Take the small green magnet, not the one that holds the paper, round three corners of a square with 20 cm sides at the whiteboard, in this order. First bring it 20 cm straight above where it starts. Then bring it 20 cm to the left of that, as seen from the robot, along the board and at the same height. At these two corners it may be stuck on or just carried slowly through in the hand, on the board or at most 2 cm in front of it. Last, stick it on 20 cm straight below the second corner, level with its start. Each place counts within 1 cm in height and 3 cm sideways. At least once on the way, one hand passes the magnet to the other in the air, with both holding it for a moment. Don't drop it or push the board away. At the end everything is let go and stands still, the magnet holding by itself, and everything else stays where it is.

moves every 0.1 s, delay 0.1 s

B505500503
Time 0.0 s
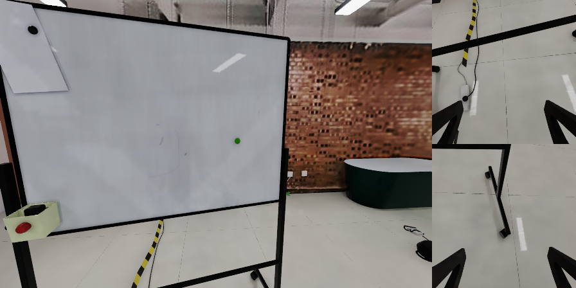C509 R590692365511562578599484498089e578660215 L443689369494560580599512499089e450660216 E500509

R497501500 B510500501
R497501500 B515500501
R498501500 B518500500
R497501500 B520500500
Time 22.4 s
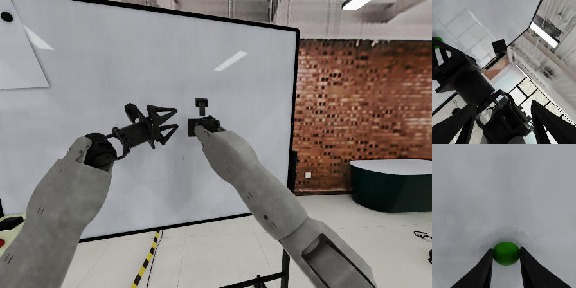C509 R481514425475499597597500525030e556584319 L470499378575466557517427434060e410610292 E500509

R499545499e516524494
R502530501
R506518502
R502510502
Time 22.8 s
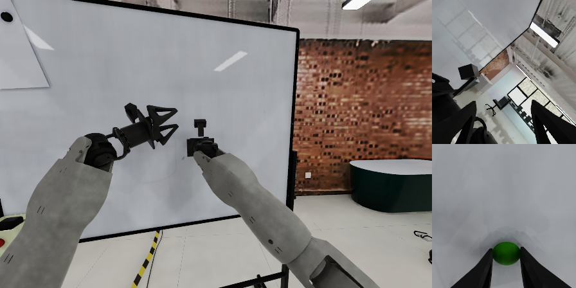C509 R479527425474501597597500526030e560591317 L470499378575466557517427434060e410610292 E500509

R500506502
R499503502
R498503503
R498502503e504495502
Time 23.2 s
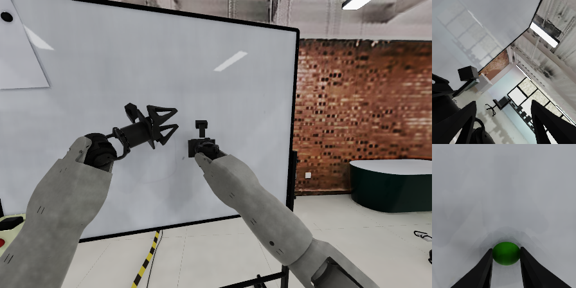C509 R480528426474500597597500526030e561592317 L470499378575466557517427434060e410610292 E500509

R498502502e504495502
hold
R501496500
R501497500
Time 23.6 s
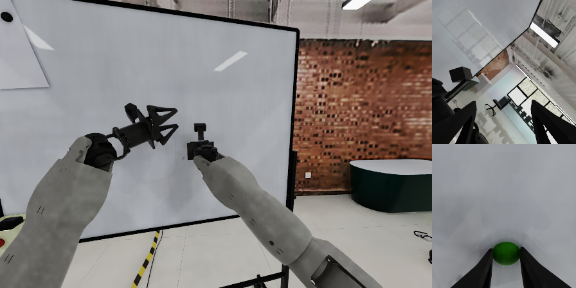C509 R479530427474501597597499526030e562592317 L470499378575466557517427434060e410610292 E500509

R501497500
R501497500
hold
hold
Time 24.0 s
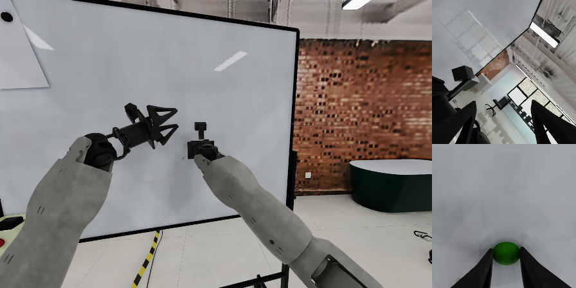C509 R479529427474500597597500526030e562591317 L470499378575466557517427434060e410610292 E500509

hold
R500501501
R499501502
R500501501500501500532
R499500500500500501532
R500500500500500501521
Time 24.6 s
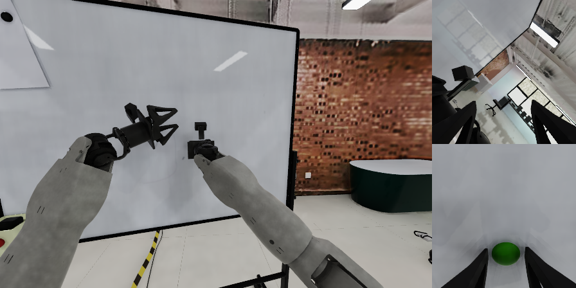C509 R479529427475500597597500525049e562591317 L470499378575466557517427434060e410610292 E500509

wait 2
R498501500
hold
R505504491
R511507482
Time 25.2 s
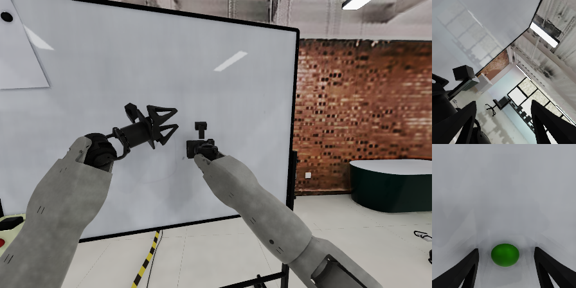C509 R479529427475500597597500525060e562592317 L470499378575466557517427434060e410610292 E500509

R520513470
R528520467
R528522468
R524519472
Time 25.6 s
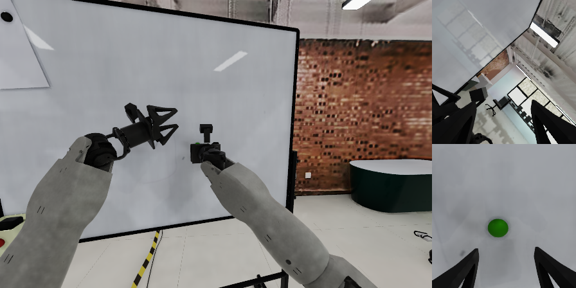C509 R486531415475498597597500525060e568600314 L470499378575466557517427434060e410610292 E500509

R516513480
R511508487
R505505494
R504503499
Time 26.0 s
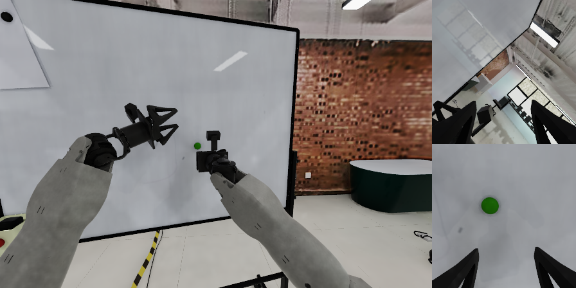C509 R491536407475499597597500525060e574607310 L470499378575466557517427434060e410610292 E500509

R502501500
R502501500
R502501500
R502501500
R502502501
R501502501
hold
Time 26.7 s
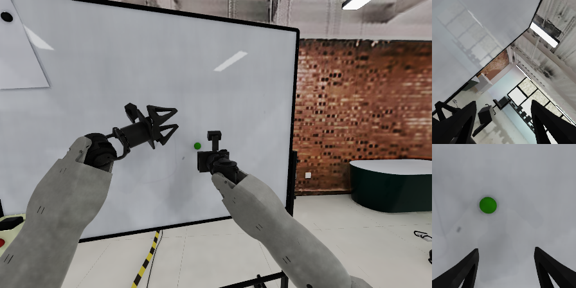C509 R492536407475499597597500525060e574607310 L470499378575466557517427434060e410610292 E500509

hold
hold
hold
hold
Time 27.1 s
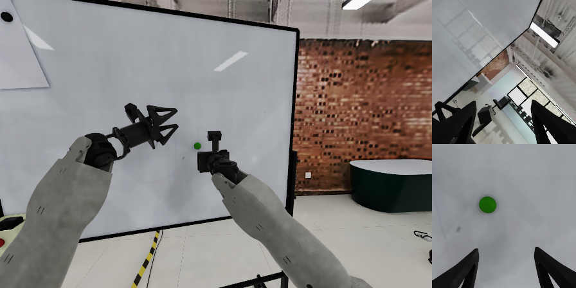C509 R492536407475499597597500525060e574607310 L470499378575466557517427434060e410610292 E500509

hold
hold
hold
hold
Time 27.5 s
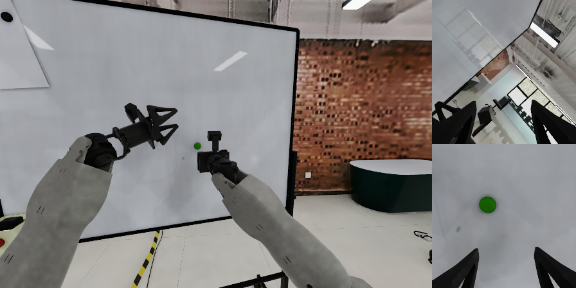C509 R492536407475499597597500525060e574607310 L470499378575466557517427434060e410610292 E500509

hold
hold
hold
hold
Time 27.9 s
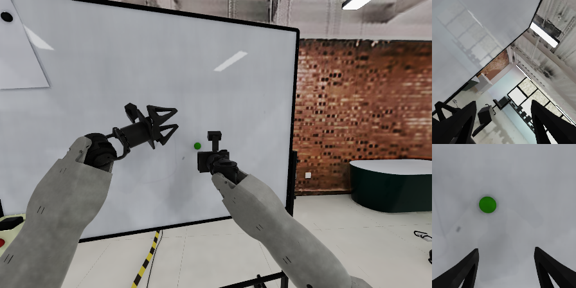C509 R492536407475499597597500525060e574607310 L470499378575466557517427434060e410610292 E500509

done
